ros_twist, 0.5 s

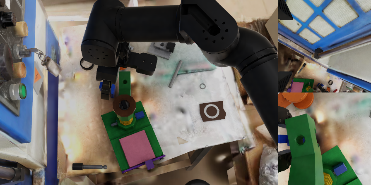R 525 -189 49, 8 5 -100, -56 83 0, 49. L 265 234 528, 54 -9 -84, -16 -99 0, 108. Camera 169 35 1039, 26 -26 -93, -71 -71 0

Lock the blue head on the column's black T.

right_twist: {linear: {x: 0.003, y: 0.002, z: -0.033}, angular: {x: 0.00, y: 0.00, z: 0.00}}
right_gripper: {position: 0.047}
left_twist: {linear: {x: 0.000, y: 0.000, z: 0.000}, angular: {x: 0.00, y: 0.00, z: 0.00}}
left_gripper: {position: 0.108}
